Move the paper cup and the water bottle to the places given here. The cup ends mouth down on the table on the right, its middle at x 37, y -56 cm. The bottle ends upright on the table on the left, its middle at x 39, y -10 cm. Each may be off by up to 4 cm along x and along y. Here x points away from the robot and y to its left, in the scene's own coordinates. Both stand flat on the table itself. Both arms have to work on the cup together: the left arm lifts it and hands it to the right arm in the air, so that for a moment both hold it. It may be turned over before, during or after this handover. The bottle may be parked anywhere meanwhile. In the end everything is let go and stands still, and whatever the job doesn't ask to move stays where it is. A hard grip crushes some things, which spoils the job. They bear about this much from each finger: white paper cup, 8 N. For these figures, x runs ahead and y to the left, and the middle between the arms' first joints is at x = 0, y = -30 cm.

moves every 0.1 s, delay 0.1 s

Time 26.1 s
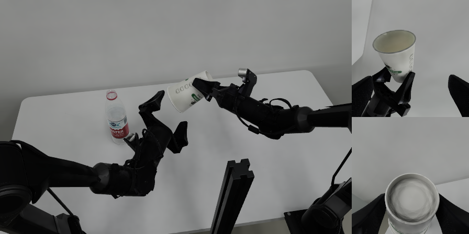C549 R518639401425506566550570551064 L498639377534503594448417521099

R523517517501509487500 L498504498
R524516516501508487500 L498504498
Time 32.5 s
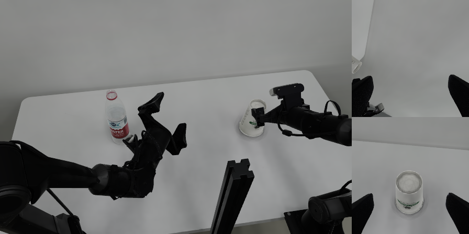C549 R571666401479560577596500527099 L498640376534504594449417522099

hold
hold
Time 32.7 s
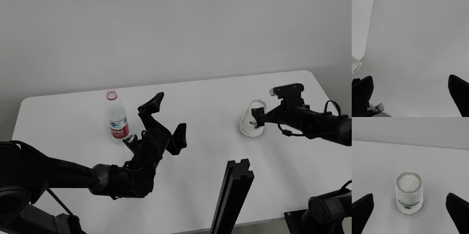C549 R571666401479560577596500527099 L498640376534504594449417522099

hold
hold
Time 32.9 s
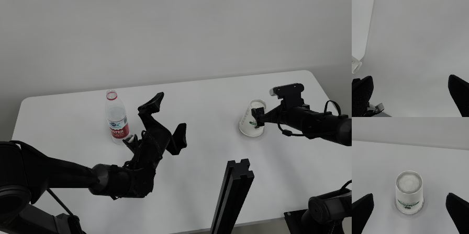C549 R571666401479560577596500527099 L498640376534504594449417522099

hold
hold
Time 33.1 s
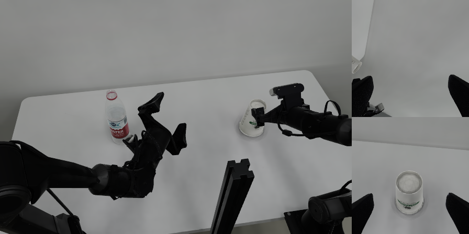C549 R571666401479560577596500527099 L498640376534504594449417522099

hold
hold
